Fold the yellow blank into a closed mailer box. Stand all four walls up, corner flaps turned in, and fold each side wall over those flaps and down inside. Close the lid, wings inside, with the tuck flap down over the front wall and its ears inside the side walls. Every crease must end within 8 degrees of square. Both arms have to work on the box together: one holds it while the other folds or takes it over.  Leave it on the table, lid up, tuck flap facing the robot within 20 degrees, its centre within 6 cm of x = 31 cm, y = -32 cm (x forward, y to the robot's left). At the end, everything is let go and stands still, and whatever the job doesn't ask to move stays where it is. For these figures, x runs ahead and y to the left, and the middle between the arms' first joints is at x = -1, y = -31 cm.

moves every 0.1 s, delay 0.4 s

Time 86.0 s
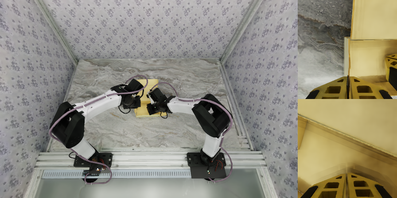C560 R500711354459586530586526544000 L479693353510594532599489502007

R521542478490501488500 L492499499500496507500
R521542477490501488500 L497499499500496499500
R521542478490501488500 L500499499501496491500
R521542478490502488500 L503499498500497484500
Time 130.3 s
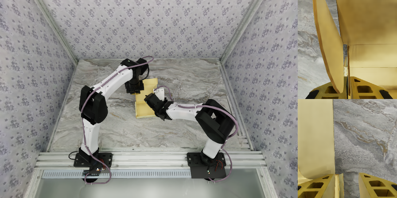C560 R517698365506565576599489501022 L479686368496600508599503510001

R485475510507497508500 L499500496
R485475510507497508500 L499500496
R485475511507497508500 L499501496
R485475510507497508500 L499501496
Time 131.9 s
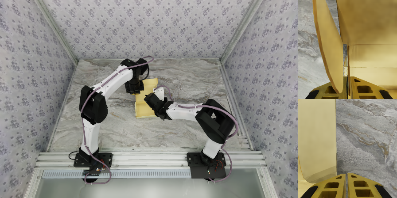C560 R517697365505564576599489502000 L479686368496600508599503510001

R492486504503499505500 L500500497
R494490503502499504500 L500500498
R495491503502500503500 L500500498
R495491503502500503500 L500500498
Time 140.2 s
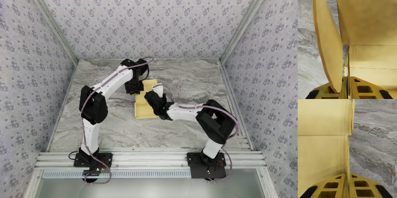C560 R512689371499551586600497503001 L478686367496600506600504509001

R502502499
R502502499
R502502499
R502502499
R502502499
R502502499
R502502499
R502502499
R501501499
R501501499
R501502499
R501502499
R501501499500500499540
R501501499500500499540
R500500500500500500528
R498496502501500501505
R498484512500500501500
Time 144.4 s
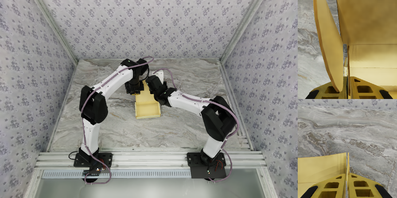C560 R513677383500555583600496503000 L479686367496600507599503510001

R499501502
R499502502
R499501502
R499501502
R499501502
R499501502
R499501502
R499501502
R499501502
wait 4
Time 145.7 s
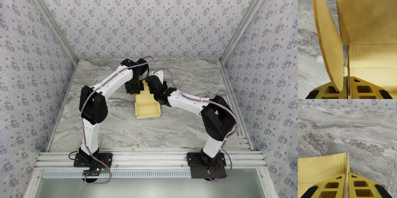C560 R513677383500555583600496503000 L479686368496600507599503510001

R500501500500500501540
R500501500500500500540
R500499500500500500524
R499495498 L503501502501498498500
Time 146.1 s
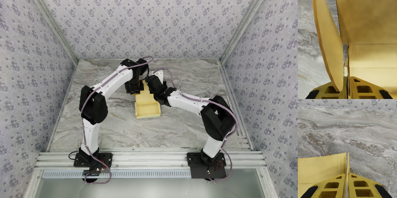C560 R513677383500555583600495503000 L479686368496600507599503510001

R499487487 L504500503501497498500
R499479476 L504500503501497497500
R500473466 L504499504502497497500
R501466458 L505499503502497497500
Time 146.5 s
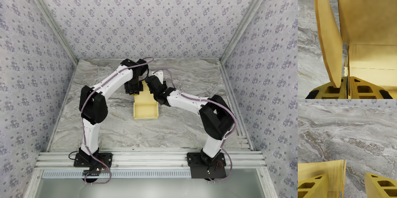C560 R514679383501556583600494502039 L477686367493600506600506507001

R517469461496498507500 L505500503501498497500
R535478467490498510500 L505499504502498497500
R545488471484497513500 L506491501510497498500
R545493473480495515500 L507484498518496498500
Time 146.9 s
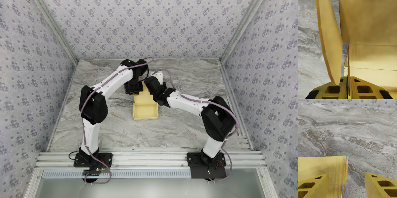C560 R512676380501556583600494503039 L477686366493600505600506507001

R539497469478491517500 L506480497524496499500
R534500465477489518500 L510477500529496497500
R519503466475487515500 L514475507534495495500
R503504468473485513500 L514474510536495493500
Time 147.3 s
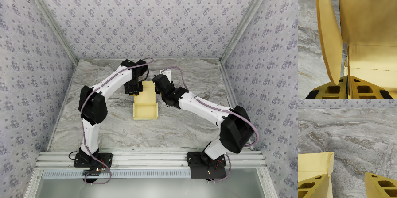C560 R522667374496560580600505502039 L476686365492599507600507506001

R491503471473483511500 L515476512536494492500
R487499475474482511500 L515477513536494492500
R490501475473483510500 L516480514537494491500
R493502474473483509500 L516482513537495491500
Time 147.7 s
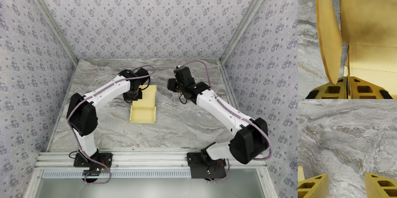C560 R537665370486572568598520499039 L475684358488596525599512504001

R492500472473483510500 L516484512537495490500
R492499470473483510500 L516485510536496490500
R492497470472484510500 L515487509535496490500
R493497469472484511500 L515488507534497490500
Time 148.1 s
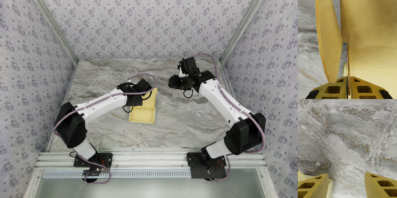C560 R536664370472583548595530503039 L475683354486586549599513505001

R493496468472485511500 L514490505534497490500
R494495466471485511500 L513492503533498491500
R493493467478488510500 L513494501532499492500
R492493467484490508500 L513496500530500493500
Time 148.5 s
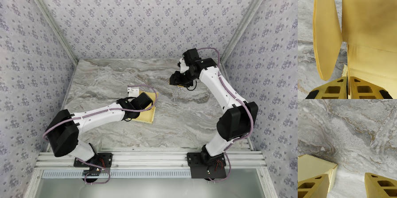C560 R536665370463589526593537505039 L476683353487568572599511507001

R492492468489493507500 L512498500528501495500
R492491474492495506500 L511498501525500495500
R492490479494496506500 L512494502523501494500
R492491481495496505500 L510495501520501495500
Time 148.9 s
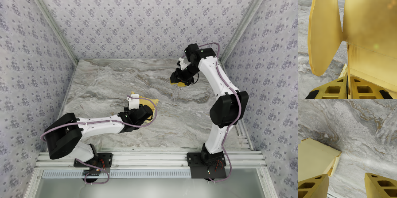C560 R536665369456590505590544505039 L477684352488543589599505510001

R492491481495496505500 L508497501519502496500
R493491482495496505500 L508496500519502495500
R493491482495497505500 L507492500516502495500
R492491482495497505500 L508482500513501490500
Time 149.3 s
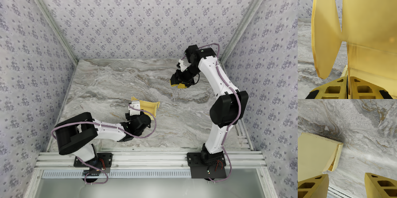C560 R536666366455589500589545505039 L478687351489522597599504511001

R492491483495497505500 L507477501510501488500
R492491482495497505500 L506480500508501487500
R492491483495497505500 L506485500506501488500
R492492482495497505500 L506488500505501488500
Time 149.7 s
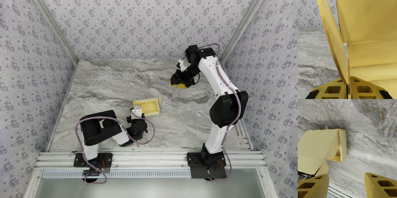C560 R536665366455589500589545505039 L478692350489509599599510510001

R492491482495497505500 L506489500505502489500
R493492482495497505500 L506489500505502489500
R493492482495497505500 L506490500505502488500
R492492482495497505500 L506491500504502488500
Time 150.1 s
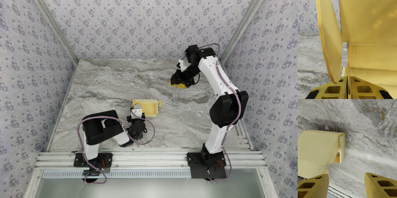C560 R536665366455589500589545505039 L479689351489506599599509510001

R492492482495497505500 L506491499504502489500
R492492482495497505500 L505491500504502489500
R492492482495497505500 L505491499504502489500
R492492482495497505500 L505491499504502489500
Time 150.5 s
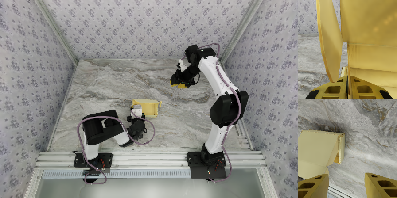C560 R536665366455589500589545505039 L479688351489505599599509511001

R494492484496497505500 L506491500504502489500
R496493488497498504500 L506491500504502489500
R498494492 L506491500504502489500
R499495494 L506491500504502489500
R499495495 L506491500504502489500
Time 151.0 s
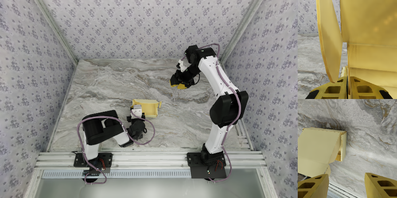C560 R536665364453588498588547505039 L479689350489505599599509511001

R499495495 L506491500504502489500
R499495495 L506491500504502489500
R499496496 L505492500504502490500
R499496496 L505494500503501492500
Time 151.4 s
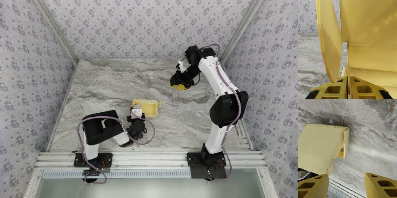C560 R535665363452587495587549504039 L479689350489505599599509511001

R500495496 L504496500502501493500
R500495496 L504496500502501494500
R500496496 L503496501502501494500
R499495496 L503496501502501494500
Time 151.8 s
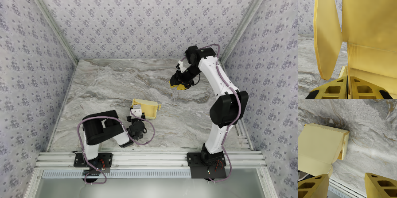C560 R535664363452587495587549504039 L479687350490504599599505510001

R499496496 L503497501502501494500
R499496496 L503497501502501494500
R500495496 L503497501501501495500
R500496496 L503497501501501495500
R500496496 L503497501501501495500
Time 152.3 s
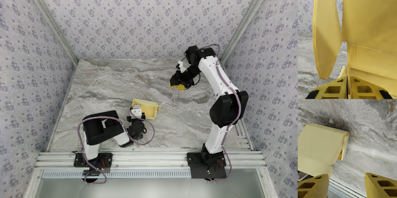C560 R535664363452587495587549504039 L479687350490504599599504510001

R499496496 L503497501501501495500
R499495496 L503497501501501495500
R499496496 L502504501501501494500
R500495496 L500512502502501492500
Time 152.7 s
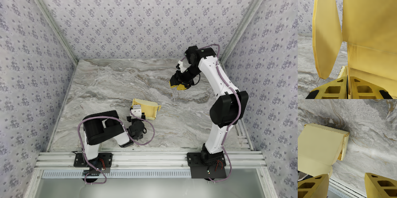C560 R535664363452587495587549504039 L479687350490504599599503510001

R485496497500500499461 L500515503501502492500
R470497498499501497461 L499512503501504493500
R468497499499501496484 L501502503502504492500
R465501502498503494500 L501501504503505492500
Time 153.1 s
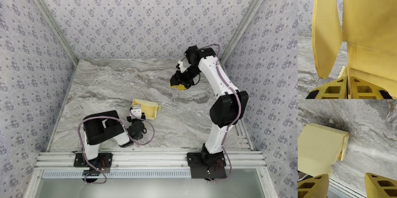C560 R535664363452587495587549504039 L479688350490504599599502510001

R467507505497506492500 L500504506502505492500
R475508506497507492500 L499504506502505493500
R471508504497507492500 L500502505502504494500
R469507505497507491500 L501500504503503494500
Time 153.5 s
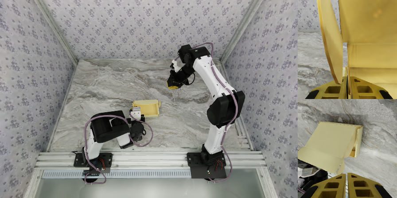C560 R526662361451587494587549508000 L479693350491504600600502509001

R473506505498507492500 L501500504503502495500
R477515500497506491500 L501500504503502495500
R485521495497506490500 L501500503503502496500
R487523496499505491500 L501500502503501497500
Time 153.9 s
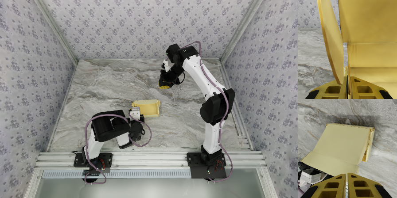C560 R515663362455589494589546505000 L478694350494505600600500506001

R491519499500504493500 L500500501
R492520501500504493500
R492518505502504494500
R490520506502504494500
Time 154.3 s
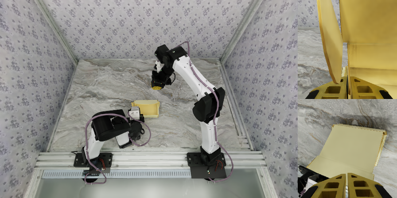C560 R506665361459591492591542503000 L478694351495505600600496505001

R490520505502503495500
R491520506502503495500
R492519506502503495500
R492519506502503495500
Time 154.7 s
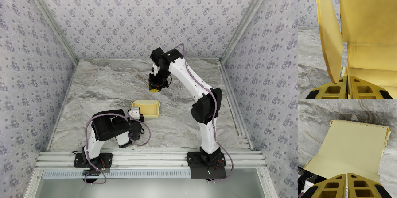C560 R504667359462592491593538502000 L479694351496505600600495504001

R492519506502503495500
R494517506502503496500
R497515507502503496500
R498514507502503497500
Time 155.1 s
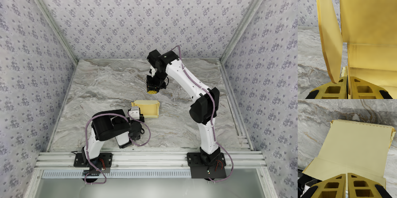C560 R501669358464593491593536501000 L479694351496505600600495504001

R499513507502503497500
R499513507502503497500
R499511507502502497500
R498510507503502497500
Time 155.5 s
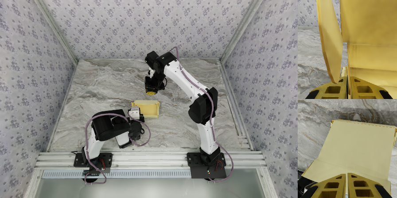C560 R500670357465593491594535501000 L479694351496505600600495504001

R498510507502502497500
R499510507502502497500
R498510507502502497500
R498509507503502497500
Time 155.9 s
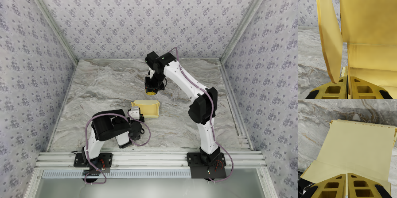C560 R500671358466593491594535501000 L479694351496505600600495504001

R498509507503502497500
R499509507503502497500
R498509507502502497500
R498509507502502497500
R498509507502502497500
R498508507503502498500
R498507507503502498500
R498506506503502498500
R498506505502502498500
R498506505502502498500
R498506505
R498506505
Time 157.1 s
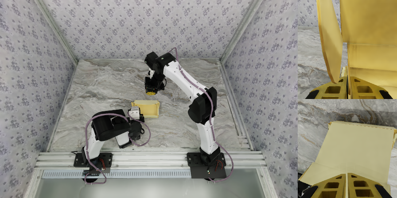C560 R500672358466594491594534500000 L479694351496505600600495504001

R498506505
R498506505
R499505504
R499504503
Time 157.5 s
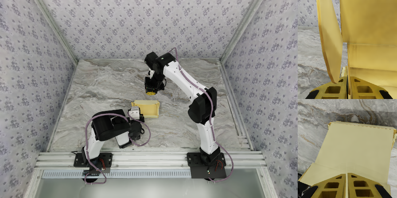C560 R500672358467594491594534500000 L479694351496505600600495504001

R500503501
R500503500
R500503500
R501503499
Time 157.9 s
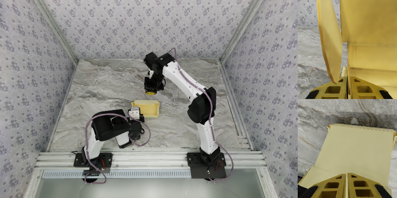C560 R499673359467594493595533500000 L479694351496505600600495504001

R501503499
R501508497 L500500500500500500500
R501513495
R501514493 L500500500500500501500
R500507494
R499499496503501503500
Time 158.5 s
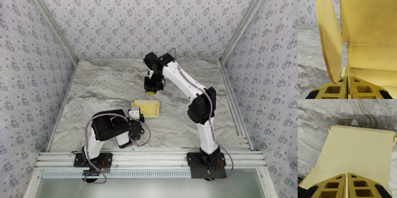C560 R499673359467594494595533499000 L479694351496505600600495504001

R500494497504501503500
R500491496505501504500 L500500500500500502500
R500488496505501504500
R500485497505501504500 L500500501499501503500
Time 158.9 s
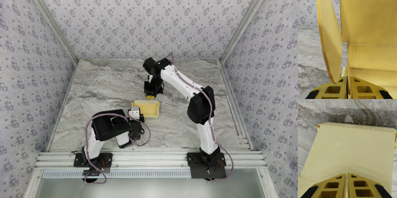C560 R499682357471595489596529498000 L479694351496505600600495504001

R500483499505501503500 L500501501499501504500
R500483499505501503500 L500501501499501504500
R501483498504500503500 L500501500499501504500
R502483498504500503500 L500501500499500503500
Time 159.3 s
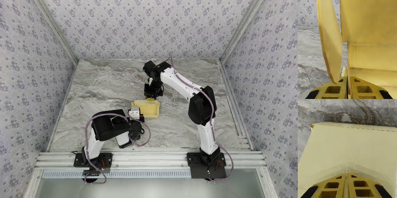C560 R499685356470595490596529497000 L479694351496505600600495504001

R502483498503500503500
R502483498503500503500
R503483498503500502500
R503483498503500502500
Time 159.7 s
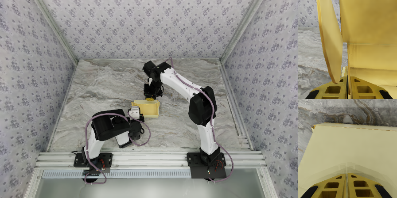C560 R499685356470595491595530497000 L479694352496505600600496504001

R503483498503500502500
R502483498503500503500
R502483498503500503500
R502484498503500502500
R502487498
R503489498
R502489498
R502489498
